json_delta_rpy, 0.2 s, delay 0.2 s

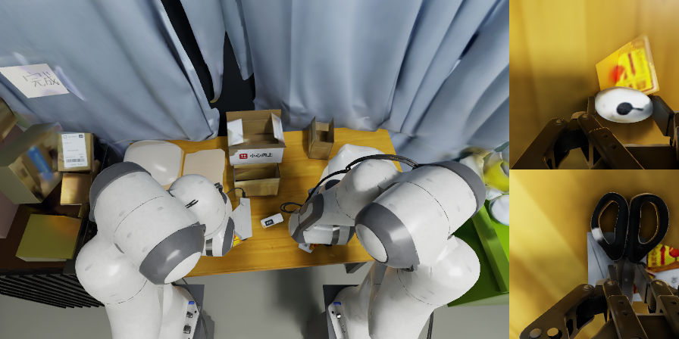R 273 -200 17, 0 0 -100, -87 49 0, 24. L 241 144 11, 0 0 -100, -100 -6 0, 58. Camera -120 28 1127, 51 0 -86, 1 -100 0

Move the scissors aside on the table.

{"right": {"position": {"x": 1.6, "y": 0.1, "z": 8.7}, "rotation": {"roll": -0.1, "pitch": -0.1, "yaw": -0.3}, "grip": 0.00}, "left": {"position": {"x": 1.6, "y": 1.1, "z": 8.7}, "rotation": {"roll": 0.2, "pitch": -0.3, "yaw": 0.0}, "grip": 0.21}}
